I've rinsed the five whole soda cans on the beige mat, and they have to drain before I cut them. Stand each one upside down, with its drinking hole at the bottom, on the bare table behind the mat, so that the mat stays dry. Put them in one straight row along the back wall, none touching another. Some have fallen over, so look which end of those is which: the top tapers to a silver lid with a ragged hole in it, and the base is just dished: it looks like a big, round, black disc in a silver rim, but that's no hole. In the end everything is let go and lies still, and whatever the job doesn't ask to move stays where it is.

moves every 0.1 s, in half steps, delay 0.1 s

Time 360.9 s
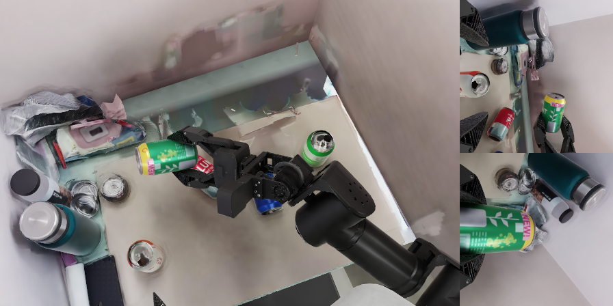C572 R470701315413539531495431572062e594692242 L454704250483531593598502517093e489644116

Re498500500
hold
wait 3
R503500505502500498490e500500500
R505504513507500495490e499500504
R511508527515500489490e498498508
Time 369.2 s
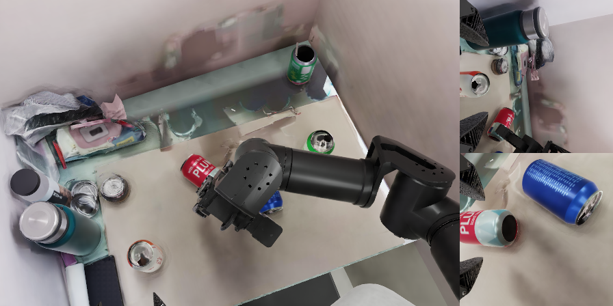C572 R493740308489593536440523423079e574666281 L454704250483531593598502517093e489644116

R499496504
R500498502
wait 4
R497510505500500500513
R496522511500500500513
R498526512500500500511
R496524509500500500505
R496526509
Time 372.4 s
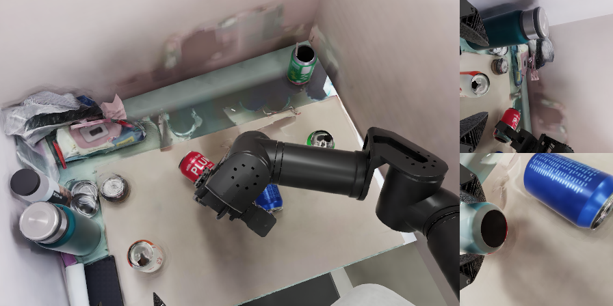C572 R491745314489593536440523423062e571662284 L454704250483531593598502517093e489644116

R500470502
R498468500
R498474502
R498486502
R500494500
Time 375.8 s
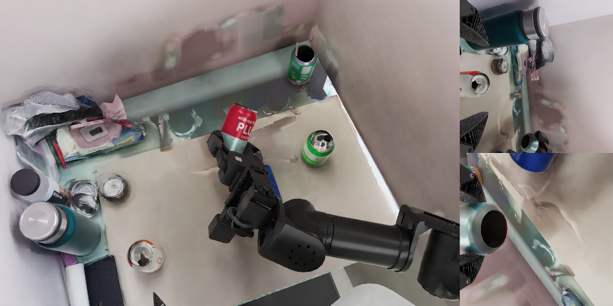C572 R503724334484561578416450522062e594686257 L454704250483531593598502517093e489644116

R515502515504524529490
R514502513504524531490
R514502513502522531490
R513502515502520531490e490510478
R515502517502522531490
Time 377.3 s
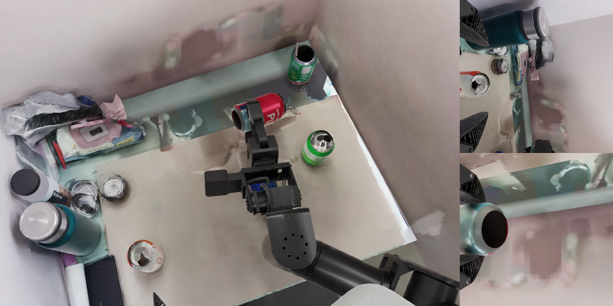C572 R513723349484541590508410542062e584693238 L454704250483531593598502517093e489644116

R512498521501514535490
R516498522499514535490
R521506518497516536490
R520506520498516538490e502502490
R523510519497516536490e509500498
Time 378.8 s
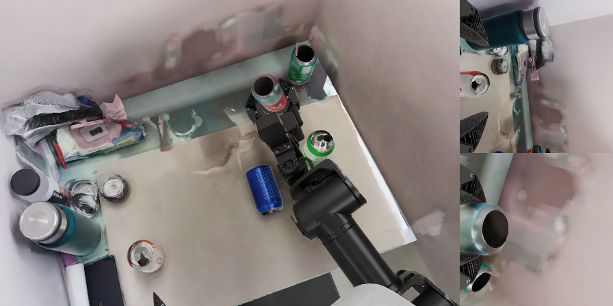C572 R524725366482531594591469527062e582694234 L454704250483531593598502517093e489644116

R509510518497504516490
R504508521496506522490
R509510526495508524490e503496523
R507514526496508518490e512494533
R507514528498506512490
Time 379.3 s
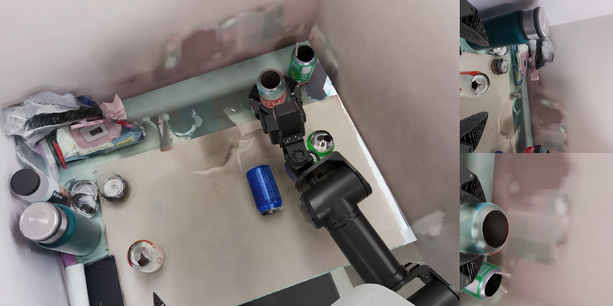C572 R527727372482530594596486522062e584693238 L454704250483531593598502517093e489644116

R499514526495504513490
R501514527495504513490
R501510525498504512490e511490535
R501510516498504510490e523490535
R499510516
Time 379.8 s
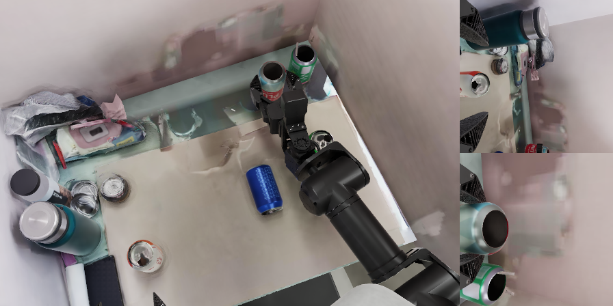C572 R527730378483531594598498519062e584691245 L454704250483531593598502517093e489644116

R493512515
R493512515
R493512513e512488531
R494510511498500502490e518488532
R496508511
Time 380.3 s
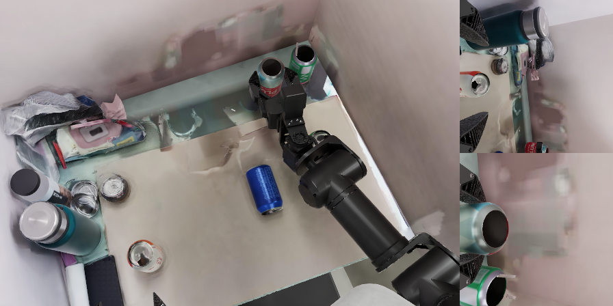C572 R527733382482531593598499519062e585689251 L454704250483531593598502517093e489644116

R494506509
R496508507
R494508507e506490522
R494506507e509488524
R497506505500498500490
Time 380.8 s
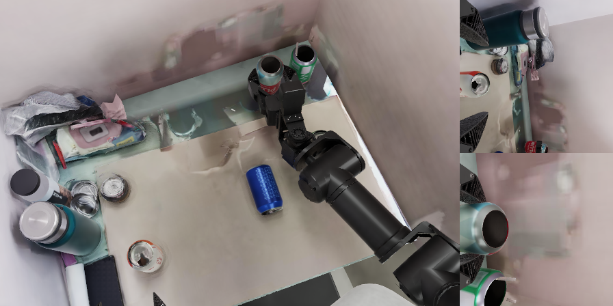C572 R526734384482531593598500519062e586688255 L454704250483531593598502517093e489644116

R497508504
R500510502
R498510502
R495510503e501490516
R495512503e502490521
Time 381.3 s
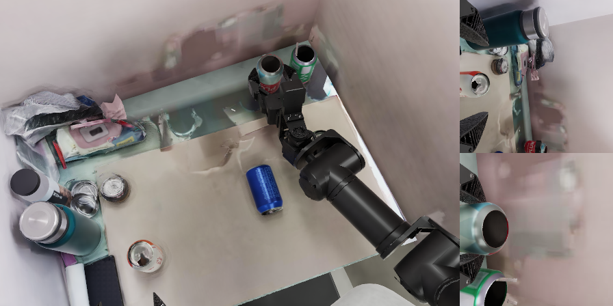C572 R525736385482531593598502519062e586686257 L454704250483531593598502517093e489644116

R497510504
R500510502
R500508502
R496506499500500498518
R496502499500500498518
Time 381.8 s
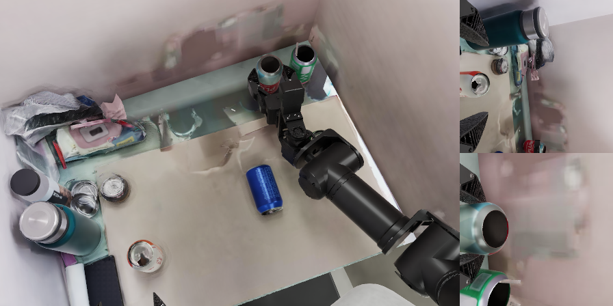C572 R526737385482531593598500519063e586685260 L454704250483531593598502517093e489644116

R496502499500500500515e503496507
R498502500500500500507
hold
hold
hold
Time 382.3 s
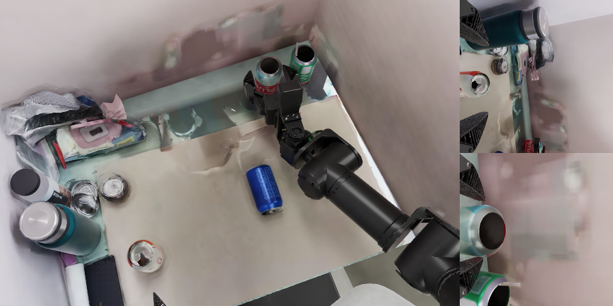C572 R525737385482531593598500519079e588685259 L454704250483531593598502517093e489644116

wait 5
R501498494e505504495
R503490476e520510480
R508482453e541518461
R511474435e553520450
R514466431e556518446
R511464437e546512452
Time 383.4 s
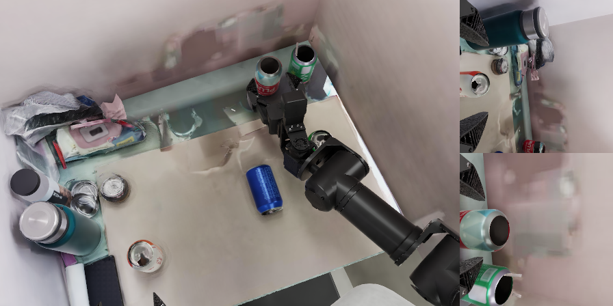C572 R527732375482531593598500519079e594688253 L454704250483531593598502517093e489644116

R509474457e531508468
R504490480e513504484
R503500495
hold
hold
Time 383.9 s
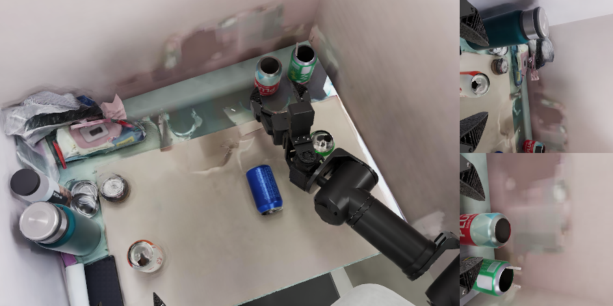C572 R528728369482531593598500519079e599689249 L454704250483531593598502517093e489644116

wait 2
R496478511e495498505
R490430537e487494522
R486382556e482490537
R489384553505502505500e483490535
R495438525e490494518
R497486505
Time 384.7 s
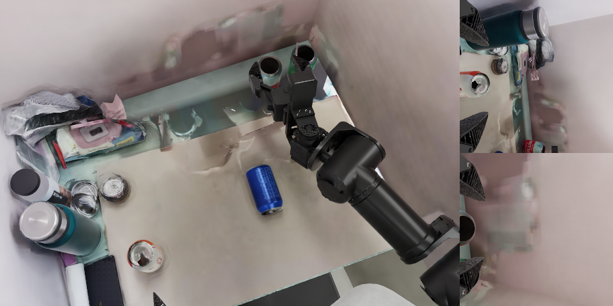C572 R527711378482531594598500519079e597688253 L454704250483531593598502517093e489645116

hold
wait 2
L502508502498502500500e500506502
L504530511492504500500e500524508
L502556519486506499500e502546519
L503570525482508496500e502564529
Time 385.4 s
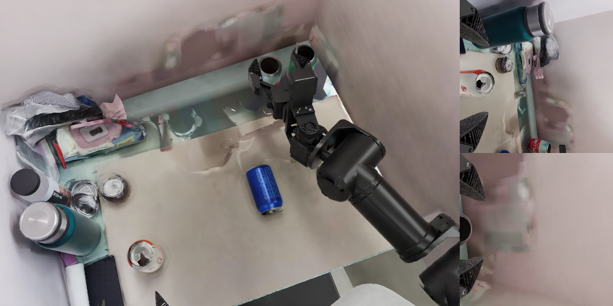C572 R527710378482531593598500519079e597687253 L455710252486537592599503514093e489650118

L500578529480510496500e501572537
L498574530480508496500e500572541
L492564527482504496500e498566542
L493546523487504495500e499552536
L497526516491502496500e499532524
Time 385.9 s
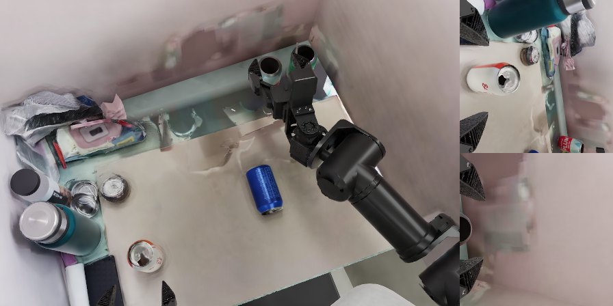C572 R527711378482531593598500519079e597687253 L456729257494553584600500507093e489663125

L494508507e500514510
L497498504
hold
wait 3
L499514516e499518514
L495542554e494556550
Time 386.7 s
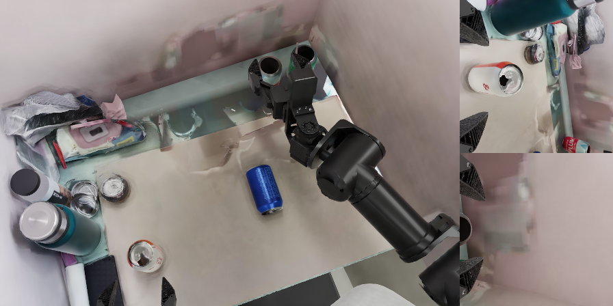C572 R527711378482531593598500519079e597687253 L455730259494555583600500507093e488669131

L496558589e488580579
L501542586e489568573
L503516546e494532538
L502504513
L502504500
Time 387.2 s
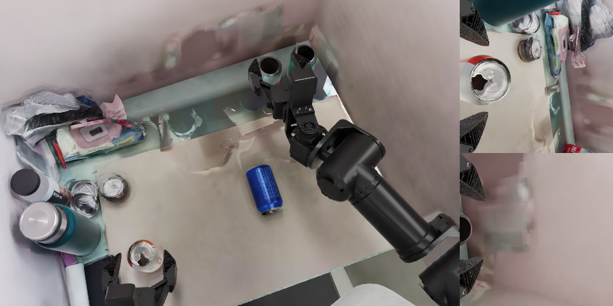C572 R527711378482531593598500519079e597687253 L454739273494555584600500507093e487680141

hold
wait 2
L502502498500500500460
L500500500500500500460
L500500498500500500460
L500502498500500500474
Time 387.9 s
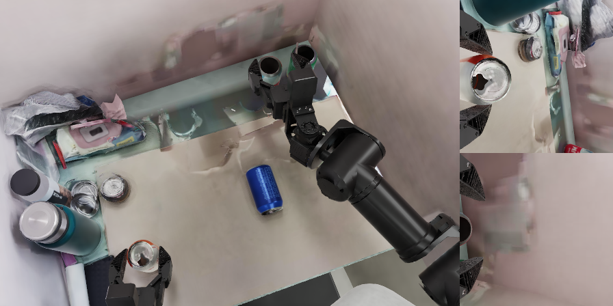C572 R527711378482531593598500519079e597687253 L454739273494555584600500507061e487680141

L500502498500500500483
L500502498500500500484
L500502498500500500484
L500486498
L500472498
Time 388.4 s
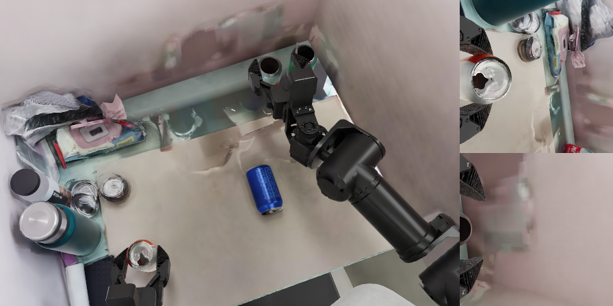C572 R527711378482531593598500519079e597687253 L454738272494555583600500507061e486680141

L500452500e465492483
L498442500e451490480
L502440500
L502444500
L498466500e475494493
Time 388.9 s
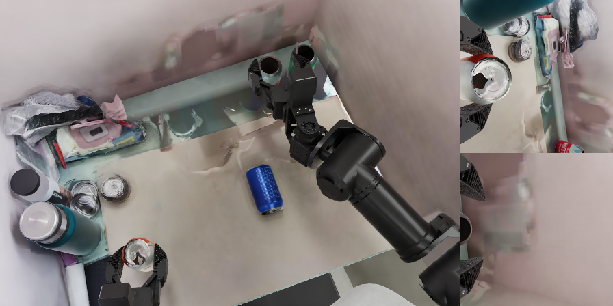C572 R527711378482531593598500519079e597687253 L454726273494555583600500507061e481678138

L498486500e477496493
L496502497
hold
hold
L505500503500502498490e498500502
L523500515504504491490e497504505
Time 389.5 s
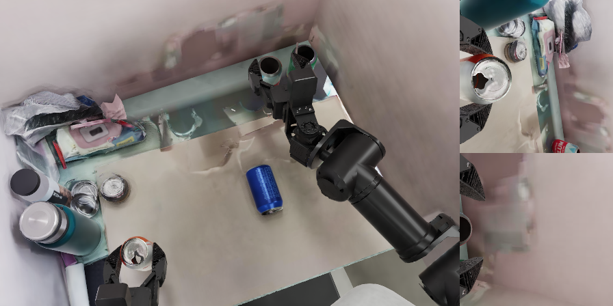C572 R527711378482531593598500519079e597687253 L455724273495554584600499507061e478679139

L547500530508506479490e497510514
L570498545512508470490e498516522
L587490556516508460490e496520528
L596480562519508455490e495524534
L595472566520506451490e496526538
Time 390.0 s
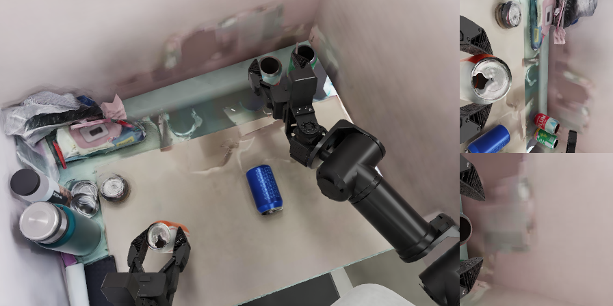C572 R527711378482531593598500519079e597687253 L473721285515542590595470499061e477682144

L591464565519506445490e495526544
L581456565520504443490e495526546
L566452565518502442490e494526548
L555454562515500444490e494524550
L537456559513498446490e492520547
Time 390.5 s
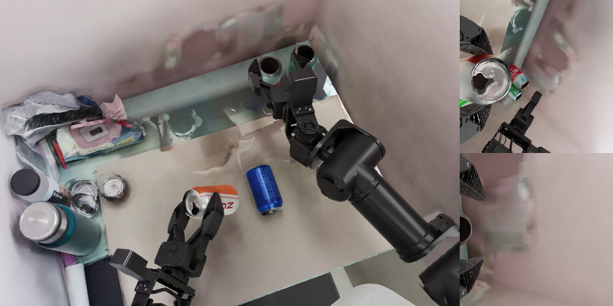C572 R527711378482531593598500519079e597687253 L492710301531513594567427488061e476688155

L526464552508498449490e493518545
L515472546507496455490e494514542
L508480542504494462490e495512536
L505490534500496469490e496510532
L501492525500498478490e497506524
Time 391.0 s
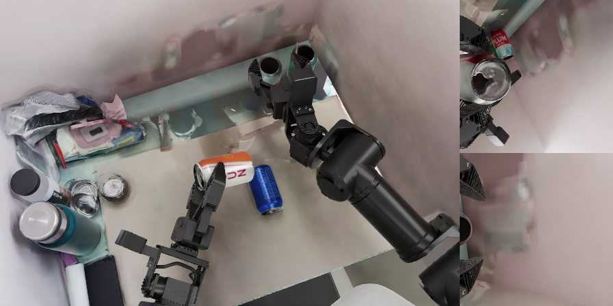C572 R527711378482531593598500519079e597687253 L495702312529496596535407485061e474692164

L499496514501498486490e499504514
L501498506501500494490e499502506
hold
hold
hold
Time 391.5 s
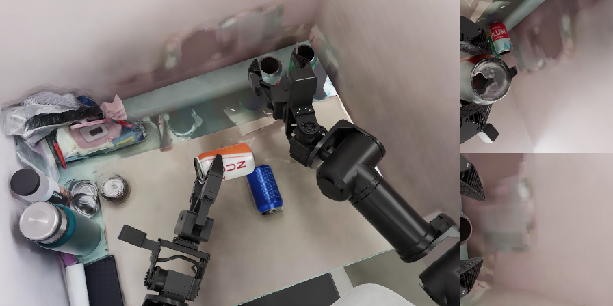C572 R527711378482531593598500519079e597687253 L495702314528494596529406485061e473693168

hold
L502496502503500496490e502500502
L506488511506500489490e502504513
L508476522512500480490e499506526
L508466530520500473490e498508540
L503464537525498468490e497510553
L494466542526496464490e496508562
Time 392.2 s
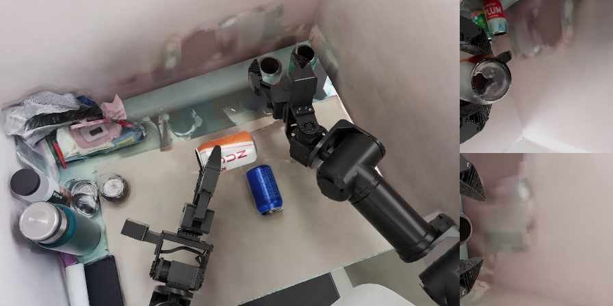C572 R527711378482531593598500519079e597687253 L495695320524474594510405471061e473694175

L481470543526494464490e494506568
L467478540528488465490e495504575
L458488538527484469490e494500578
L452500533524482474490e494496580
L443506527522478482490e494492578
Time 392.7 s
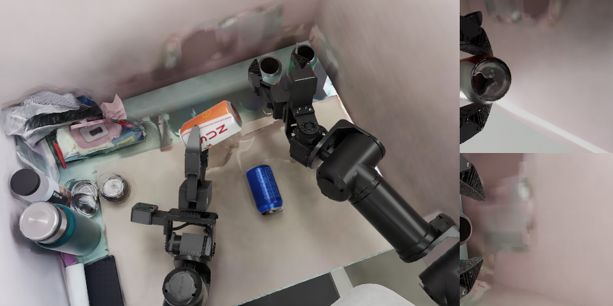C572 R527711378482531593598500519079e597687253 L483689329500447585487416447061e472695192

L443510521518476489490e495488576
L444512515517474495490e496486571
L447508508515474499490e497484567
L456504505512478502490e495484554
L465500501511482506490e497484544
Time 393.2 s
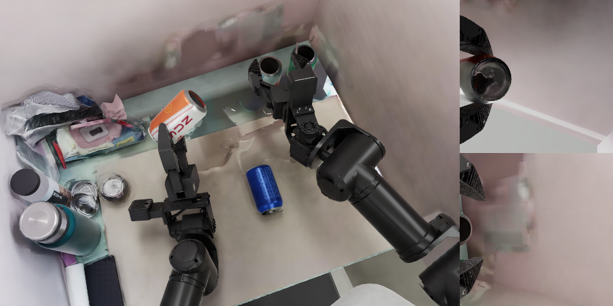C572 R527711378482531593598500519079e597687253 L467691331477434572497427432061e470692208

L474500499507486507490e498488532
L486500499503492505490e498494518
Le499498506
hold
hold
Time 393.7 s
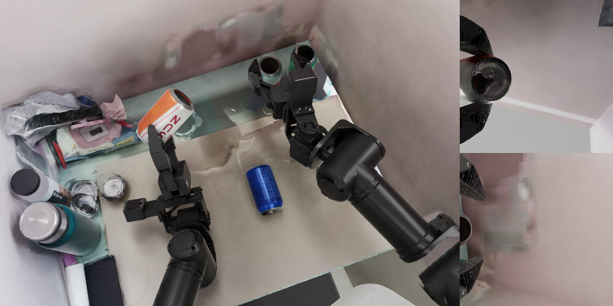C572 R527711378482531593598500519079e597687253 L463691330475431568504429430061e470690214

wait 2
R498500498498500502500e500500500
R489502492494500507500e498500500
R479498483489500516500e496502497
R469496473483500523500e493504493
R459494463480500531500e492506490
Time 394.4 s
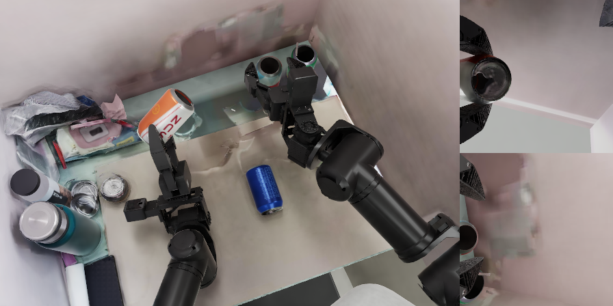C572 R522711374479537591598512518079e596688253 L464691330475431568504429430061e470690214

R449494451475498534500e490506488
R441488441470496537500e489508485
R432476435470492539500e487508485
R427466428470490539500e487508485
R428458422470488539500e487508483
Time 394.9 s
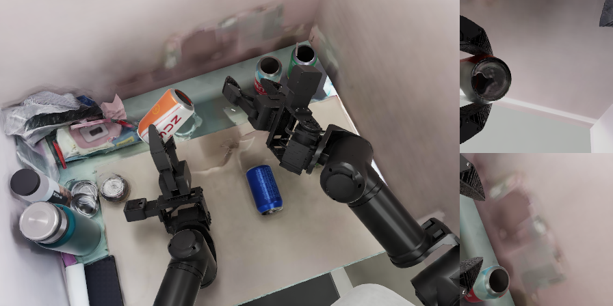C572 R505707358459550577586548515079e593689250 L464691330475431568504429430061e470690214

R429448418472486539500e487508483
R435440417472484537500e487506483
R441436417475482534500e487506485
R452434425480482531500e489506485
R461440431485484525500e491504486
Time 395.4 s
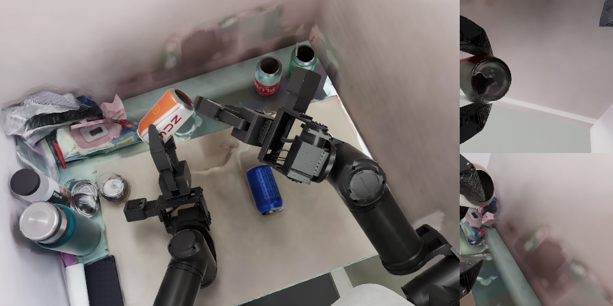C572 R488692337432549555564576511079e590691247 L464691330475431568504429430061e470690214

R473446443488488520500e494504489
R481460455491490514500e495502493
R491476476496494509500e497502495
R500492492e499502496
hold
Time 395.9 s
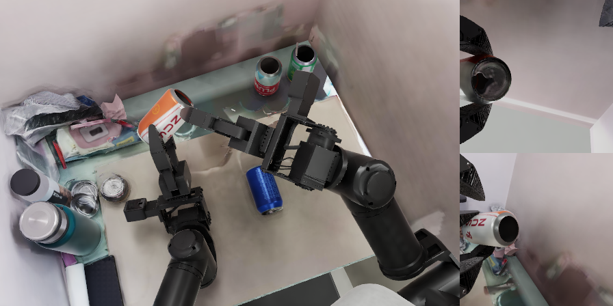C572 R483683327423544547554584511079e588691245 L463691330475431568504429430061e470690214

hold
hold
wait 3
R491506504500500500514
R482510511500500500514
R477514514498500498511e512488533
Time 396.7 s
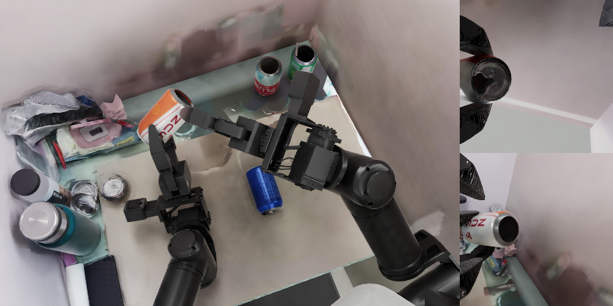C572 R482684328423543547553584510087e588691246 L463691330475431568504429430061e470690214

R476512516500500500505e521486539
R477514512
R480514510
R483510513e512486531
R485508513e518484534
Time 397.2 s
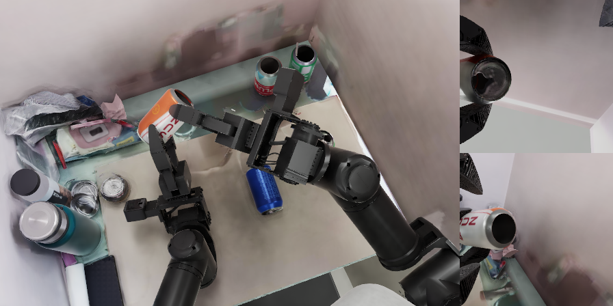C572 R477687331422543547552585510093e589689251 L463691330475431568504429430061e470690214

R486512509
R486508507
R490506508
R490506508e511486525
R490506508e514484529
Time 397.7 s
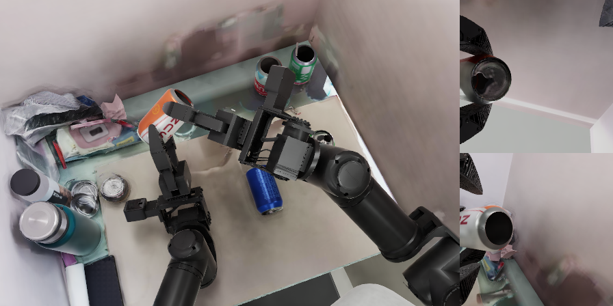C572 R474688333422543547552585510093e590687255 L463691330475431568504429430061e470690214

R493508507
R491506506
R492504509
R493504507e505490517
R494502507e508488520
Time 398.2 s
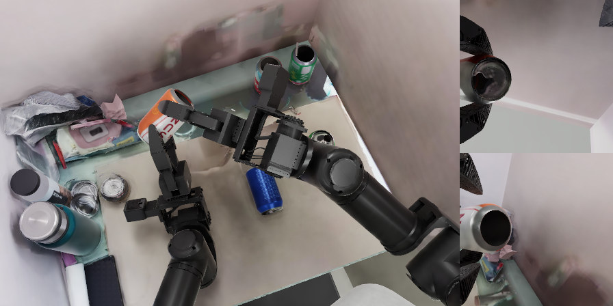C572 R471690334423543546553584510093e591686259 L463691330475431568504429430061e470690214

R494506507
R493506507
R494506507
R493504507
R492502509e503490517
